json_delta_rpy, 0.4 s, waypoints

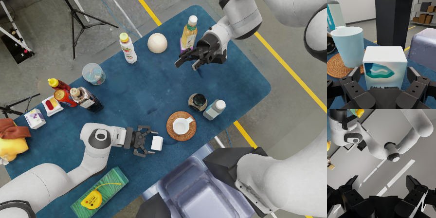R 472 -236 361, -18 97 15, -69 -23 69, 85. L 324 10 67, -64 -68 -34, -73 69 0, 85. Camera 276 -6 985, 17 -12 -98, -57 -82 0

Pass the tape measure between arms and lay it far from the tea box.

{"right": {"position": {"x": 0.2, "y": 0.0, "z": -0.1}, "rotation": {"roll": 0.0, "pitch": 0.1, "yaw": 0.0}}, "left": {"position": {"x": 36.9, "y": 55.6, "z": 31.1}, "rotation": {"roll": 1.8, "pitch": -3.5, "yaw": -1.6}}}
